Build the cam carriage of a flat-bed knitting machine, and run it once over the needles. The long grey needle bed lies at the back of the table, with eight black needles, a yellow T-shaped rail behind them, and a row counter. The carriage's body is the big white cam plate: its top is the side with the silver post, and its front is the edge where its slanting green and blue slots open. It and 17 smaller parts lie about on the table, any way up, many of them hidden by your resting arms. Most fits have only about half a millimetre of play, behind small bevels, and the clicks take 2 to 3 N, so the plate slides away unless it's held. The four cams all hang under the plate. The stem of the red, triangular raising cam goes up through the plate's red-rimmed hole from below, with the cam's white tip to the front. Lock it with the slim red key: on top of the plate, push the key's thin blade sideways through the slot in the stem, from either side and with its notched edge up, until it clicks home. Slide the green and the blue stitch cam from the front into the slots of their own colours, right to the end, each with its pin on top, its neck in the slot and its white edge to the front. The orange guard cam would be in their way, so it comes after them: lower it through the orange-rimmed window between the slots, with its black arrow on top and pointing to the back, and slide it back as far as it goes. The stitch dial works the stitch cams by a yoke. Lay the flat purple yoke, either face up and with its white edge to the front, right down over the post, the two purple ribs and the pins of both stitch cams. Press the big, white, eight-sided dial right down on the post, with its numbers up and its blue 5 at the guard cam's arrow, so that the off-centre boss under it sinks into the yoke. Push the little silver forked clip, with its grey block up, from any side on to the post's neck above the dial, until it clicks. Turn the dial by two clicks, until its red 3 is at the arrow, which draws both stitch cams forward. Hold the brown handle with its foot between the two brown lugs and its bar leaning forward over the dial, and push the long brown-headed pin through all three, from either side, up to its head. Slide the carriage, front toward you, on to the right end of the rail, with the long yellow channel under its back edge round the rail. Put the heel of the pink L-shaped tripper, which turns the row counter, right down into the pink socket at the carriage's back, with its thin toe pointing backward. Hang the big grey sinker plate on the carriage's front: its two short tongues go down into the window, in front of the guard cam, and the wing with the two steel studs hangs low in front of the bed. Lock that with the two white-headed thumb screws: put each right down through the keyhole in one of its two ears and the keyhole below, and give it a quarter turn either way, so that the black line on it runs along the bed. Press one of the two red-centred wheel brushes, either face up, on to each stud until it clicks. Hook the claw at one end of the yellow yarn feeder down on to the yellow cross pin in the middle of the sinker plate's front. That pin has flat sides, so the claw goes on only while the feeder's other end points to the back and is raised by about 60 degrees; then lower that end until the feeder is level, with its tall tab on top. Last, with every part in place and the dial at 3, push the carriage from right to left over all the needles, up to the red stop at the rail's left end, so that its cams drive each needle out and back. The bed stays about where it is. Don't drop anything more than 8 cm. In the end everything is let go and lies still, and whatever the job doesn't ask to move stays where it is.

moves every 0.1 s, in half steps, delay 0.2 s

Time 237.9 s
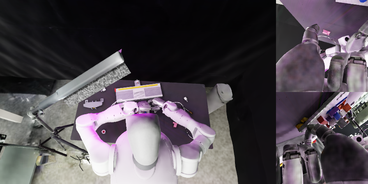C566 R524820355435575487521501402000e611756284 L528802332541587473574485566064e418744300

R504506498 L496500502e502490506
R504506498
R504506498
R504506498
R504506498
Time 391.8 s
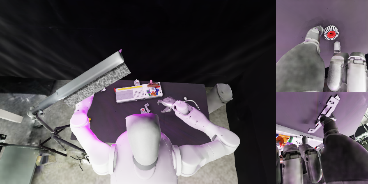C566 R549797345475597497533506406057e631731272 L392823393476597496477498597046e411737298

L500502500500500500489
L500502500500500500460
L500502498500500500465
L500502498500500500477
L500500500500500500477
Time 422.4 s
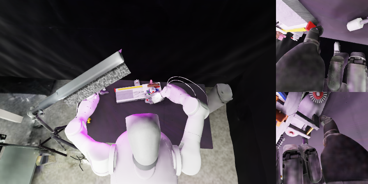C566 R540816367494597525599502515057e587712317 L428814397543587523462495592046e405743288

L470520504498488496500e512510505
L490508501e506504502
hold
hold
hold
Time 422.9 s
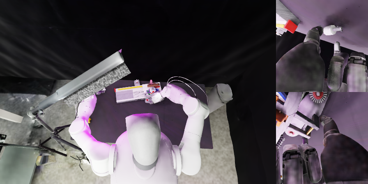C566 R540816367494597525599502515057e587712317 L418820399543586527449498586047e409747290

hold
L504502500502500500494
L506506502502502500494
L504508502
L504506502
L504506502
L504506502
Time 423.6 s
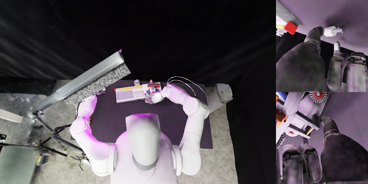C566 R540816367494597525599502515057e587712317 L419821399544586528450498586043e410747291

L504506502
L504506502
L504504502
L502504502
L502506502
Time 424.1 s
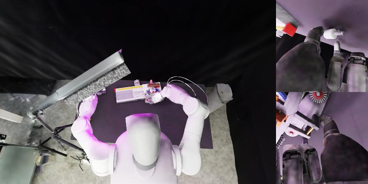C566 R540816367494597525599502515057e587712317 L420822400544586527450498586043e412748292

L504506502
L504506502
L502504502
L502502502500502500460
L500500500500502500460
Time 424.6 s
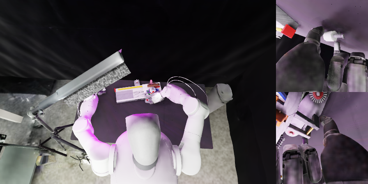C566 R540816367494597525599502515057e587712317 L421824400544586527450498586043e413749293

L500500500500500500485
L500500500500500500486
L498500500500500500486
hold
hold
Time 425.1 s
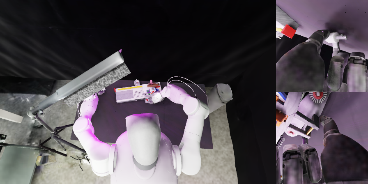C566 R540816367494597525599502515057e587712317 L421824400544586527450498587017e414749293

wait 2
L506496500e496498498
L518484499500502498490e488496491
L532466498500506496490e479490485
L544450496502508494490e471486480
L550438493502510494490e467482476
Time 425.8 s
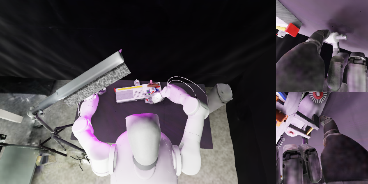C566 R540816367494597525599502515057e587712317 L424821400546585526452498588017e412748292

L553432485502512498490e465480474
L551428481504512500490e465478472
L545434478504510500490e471480474
L535448482504508500490e479484481
L519470487e487490489
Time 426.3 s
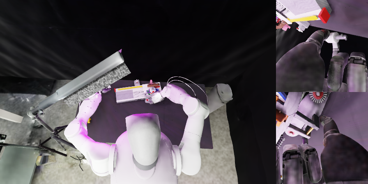C566 R540816367494597525599502515057e587712317 L439804397551583524462497592017e404744286

L504488494e494496496
hold
hold
hold
hold
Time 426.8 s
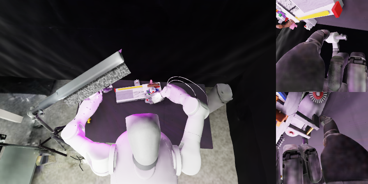C566 R540816367494597525599502515057e587712317 L443798395551583523464496593017e402743283

L524508495502506500490e504508500
L591522477510520495490e516532497
L671530445521534487490e531562488
L725524410531544480490e544584472
L743498381540546470490e555596455
L728462362544540462490e559596437
L686434362546528460490e560586423
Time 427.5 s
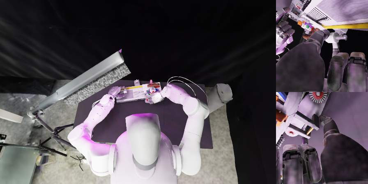C566 R540816367494597525599502515057e587712317 L481802380566571523489479597017e409755279

L635416381544518462490e556568421
L583424410534508472490e546548432
L541450448521502483490e528526455
L513482481506500492490e511510483
L502498496
